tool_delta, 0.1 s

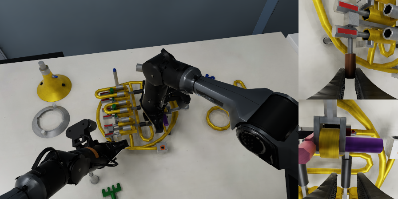R 0 638 356, -13 99 -3, 22 0 -97, 24. L -102 667 264, 36 81 47, 85 -49 20, 12. Camera 736, 0 83 55, 100 0 0

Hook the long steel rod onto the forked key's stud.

R500500500 L503500501500500502488
